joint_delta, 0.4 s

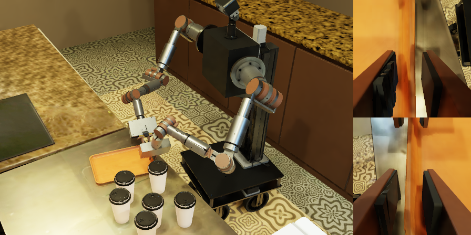R joints -49 104 76 -54 38 72 -59, 605 143 35, 4 70 -71, 100 -5 0, 19. L joints -126 -56 139 -101 -67 74 35, 608 229 34, -2 -50 -87, -100 5 0, 19. Torso joints 465. Base. Camera 1089 1718 1338, -31 -76 -56, -92 38 0

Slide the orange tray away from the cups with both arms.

R515486459512534482520484 L503500499500501496500484 B500500500
